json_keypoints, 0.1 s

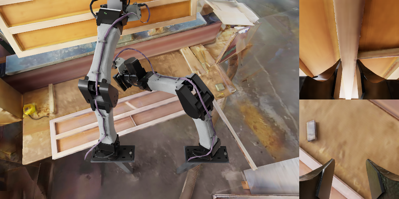R 372 207 105, 46 71 -54, 85 -53 1, 57. L 517 248 412, 85 30 -44, -42 -13 -90, 24. Camera -157 48 856, 48 0 -88, 1 -100 0
{"right": {"points": [317.8, 121.3, 169.2, 340.0, 227.0, 104.3, 404.8, 186.1, 105.2]}, "left": {"points": [415.7, 211.3, 464.4, 507.9, 244.9, 391.9, 526.4, 250.8, 431.5]}}

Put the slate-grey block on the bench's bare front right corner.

{"right": {"points": [316.2, 161.0, 157.1, 335.8, 263.9, 87.1, 400.9, 222.9, 87.3]}, "left": {"points": [415.9, 211.3, 464.4, 513.1, 246.5, 402.6, 521.4, 249.2, 420.5]}}
